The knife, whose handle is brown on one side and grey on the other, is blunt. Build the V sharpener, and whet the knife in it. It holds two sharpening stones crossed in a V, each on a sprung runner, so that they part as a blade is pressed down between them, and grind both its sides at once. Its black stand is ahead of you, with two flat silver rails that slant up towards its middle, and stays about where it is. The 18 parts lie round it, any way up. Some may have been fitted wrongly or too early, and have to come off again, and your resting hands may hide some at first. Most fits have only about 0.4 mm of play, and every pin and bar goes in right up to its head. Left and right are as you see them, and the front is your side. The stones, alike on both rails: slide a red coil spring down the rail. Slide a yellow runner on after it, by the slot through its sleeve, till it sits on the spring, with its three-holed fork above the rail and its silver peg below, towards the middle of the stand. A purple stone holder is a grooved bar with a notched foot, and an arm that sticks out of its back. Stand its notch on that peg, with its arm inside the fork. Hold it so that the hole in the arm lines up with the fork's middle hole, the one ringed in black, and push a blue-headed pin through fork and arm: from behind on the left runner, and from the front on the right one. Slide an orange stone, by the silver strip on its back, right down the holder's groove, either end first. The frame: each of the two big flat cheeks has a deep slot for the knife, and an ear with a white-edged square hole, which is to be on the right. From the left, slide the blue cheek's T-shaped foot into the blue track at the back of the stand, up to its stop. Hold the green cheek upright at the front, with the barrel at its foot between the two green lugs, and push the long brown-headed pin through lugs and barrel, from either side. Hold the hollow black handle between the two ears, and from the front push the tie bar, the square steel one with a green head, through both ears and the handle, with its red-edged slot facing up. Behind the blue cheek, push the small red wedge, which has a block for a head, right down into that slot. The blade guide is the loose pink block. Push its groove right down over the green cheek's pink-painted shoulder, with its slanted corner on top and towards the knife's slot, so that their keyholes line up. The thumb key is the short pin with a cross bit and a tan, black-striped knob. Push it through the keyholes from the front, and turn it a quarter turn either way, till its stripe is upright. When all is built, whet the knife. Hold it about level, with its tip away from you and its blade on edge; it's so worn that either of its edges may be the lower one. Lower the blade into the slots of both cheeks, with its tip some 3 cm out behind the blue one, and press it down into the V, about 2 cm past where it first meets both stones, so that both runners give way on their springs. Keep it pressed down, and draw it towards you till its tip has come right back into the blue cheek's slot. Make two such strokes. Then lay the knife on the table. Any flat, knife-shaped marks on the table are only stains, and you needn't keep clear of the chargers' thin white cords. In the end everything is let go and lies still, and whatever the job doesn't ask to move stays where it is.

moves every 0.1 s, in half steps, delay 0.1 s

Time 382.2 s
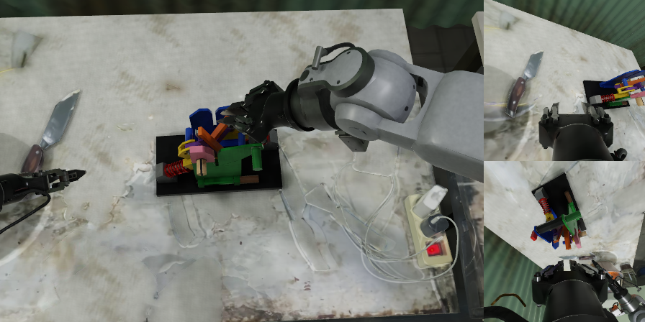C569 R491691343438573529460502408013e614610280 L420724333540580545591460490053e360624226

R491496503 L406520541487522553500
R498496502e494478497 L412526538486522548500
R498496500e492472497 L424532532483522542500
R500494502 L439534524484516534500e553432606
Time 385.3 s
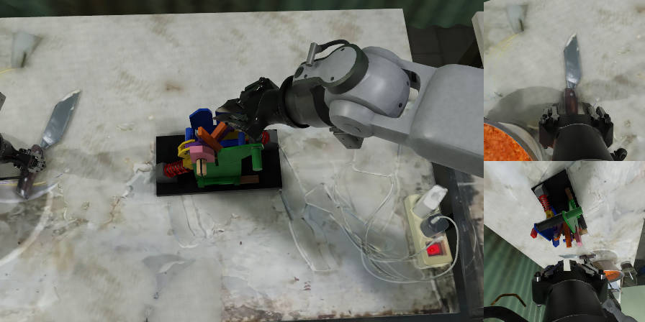C569 R490691344438572529460503409013e612605281 L393748347506597522595501468048e381605273

L498500498500500502460
L500500498500500500471
L500500498500500500471
L500500498500500500471
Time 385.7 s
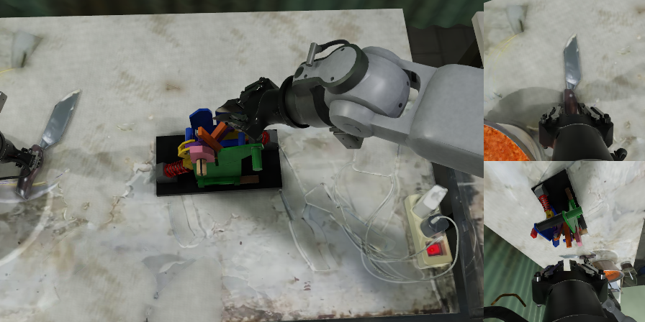C569 R490691344438572529460503409013e612605281 L393748348506597522595502468030e383604275

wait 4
R504494501497506504524 L500486500
R506490499493510507524 L500474500
R520488501481520515517 L500446502
R532488501472528522500 L502428500e515442482
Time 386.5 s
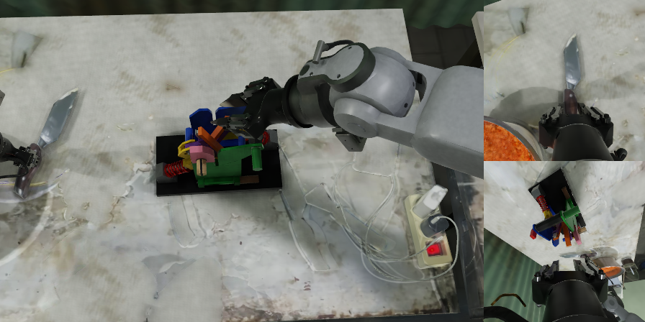C569 R491689344436571529455496411034e614606279 L393744347505597522595502468030e383601273

R550502506461538528500 L527410498504496487490e506434465
R556510505454544533500 L548404490506494475490
R561524508450544532500 L571412478508488465490
R560532506448542532500 L588420474509486459490e474470425
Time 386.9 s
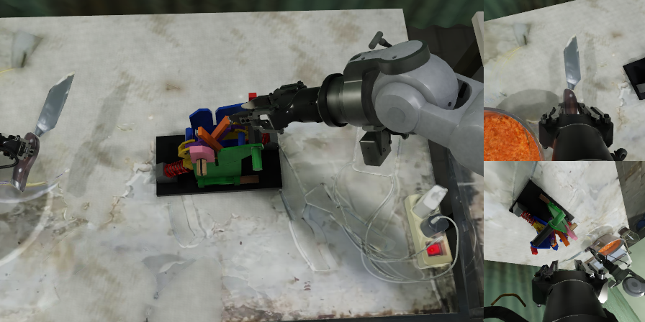C569 R499688343429565527438460433036e622613271 L400727346517595525595491471030e381591264

R558544508444540531500 L603426469506488454490e481476436
R554554507444538531500 L599430468505488456490
R539560509449532526500 L601438468504488454490
R531566509454528523500 L607438468502490454490
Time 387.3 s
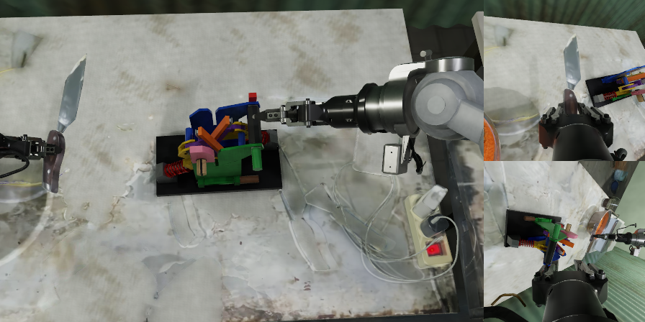C569 R507695344421557524438426474036e626619266 L420713340543585532590462480030e376588250

R511560508469520515500 L605440467500490453490e482508460
R499558506478512508500 L607442466500492451490e487508469
R475542506489504504500 L605450465498492453490
R468536511 L606452463496494453490
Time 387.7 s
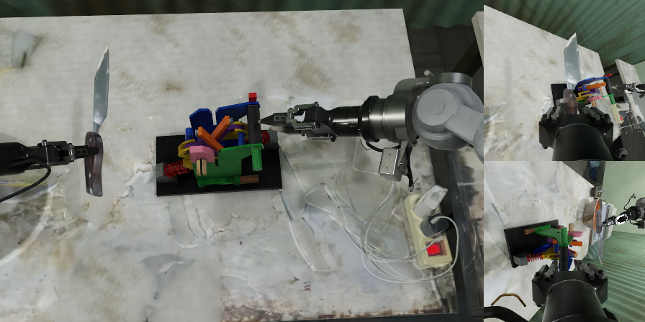C569 R508705345418553523445417498036e625623269 L441701333566566536574434486030e371592242

R466524506 L610452464494496450490
R477518506e489518518 L612454464494496450490
R489510504500500500464e497514508 L610460462492498450490
R498508502500500500464 L612462460490502450490
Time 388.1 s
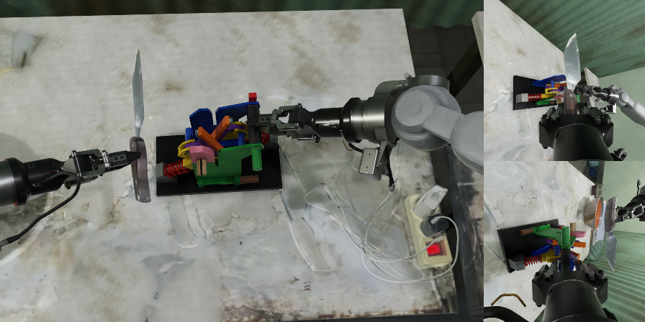C569 R503709347418553522445416498031e621625274 L463691327583541537547412491030e367600241

R500504500500500500475 L610474462490504450490
R500504500500500500480 L610482460489504447490
R500502500500500500480 L594512461487506455490e522568597
R500502500498500500480 L577536466490508464490e528580598
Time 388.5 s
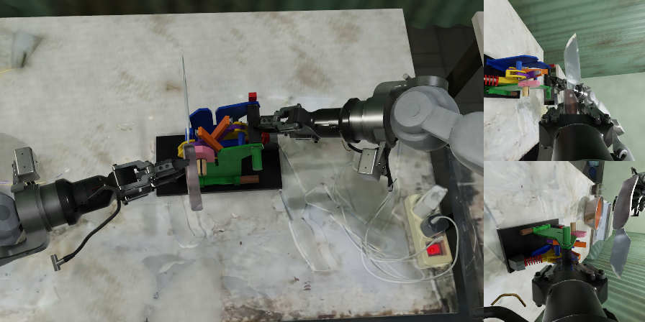C569 R502709347418553523445416498022e621626274 L485684320593510535512401496030e369610253

L539560484493504481490
L513574496497502493490
L500558502
L500538500e501532508
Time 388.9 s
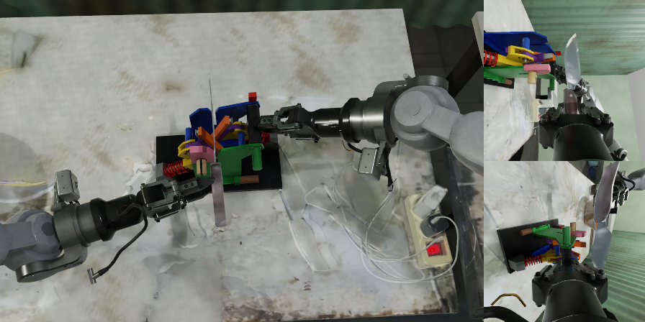C569 R502709347418553522446416499022e621626274 L492695317595499532499400500030e373621267

L500516500e495520495
L499504504
hold
hold
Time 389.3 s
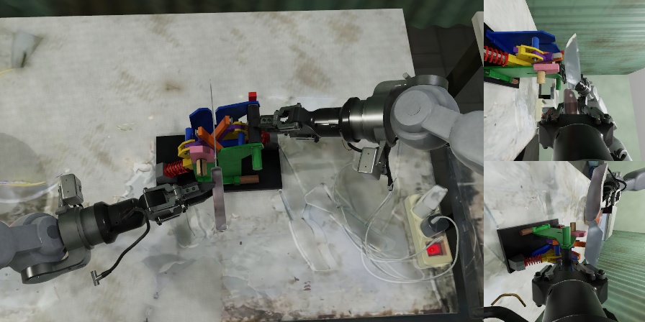C569 R502709347418553522445416499022e621626274 L492699317595499532499400500030e373625268

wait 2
L497502504498500502490
L497504506496502501490
L497510508
L497520504
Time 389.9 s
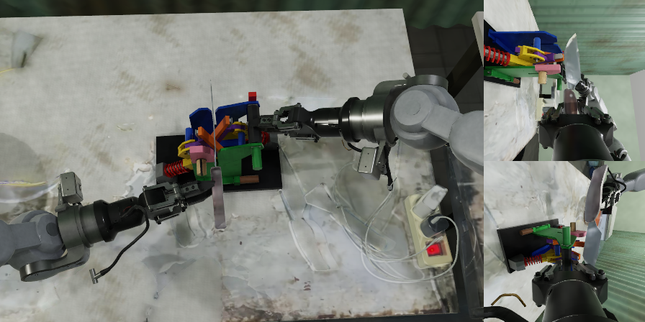C569 R502709347418553522445416499022e621626275 L492699318595500531499400501030e374625269

L500528500e501526504
L500532500e503528505
L500532502
L500534500
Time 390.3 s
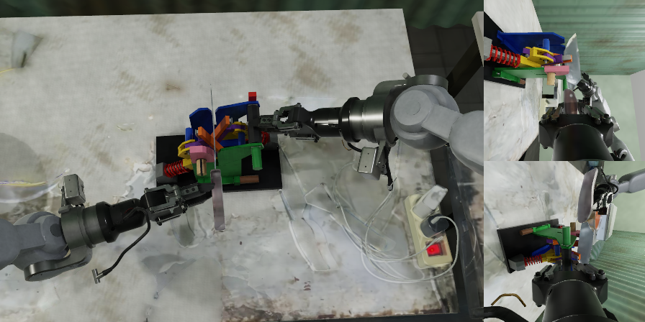C569 R502709347418553522445416499022e621626275 L491705318595500531499400501030e375629270

L502532498
L500532500
L500526500
L500524500
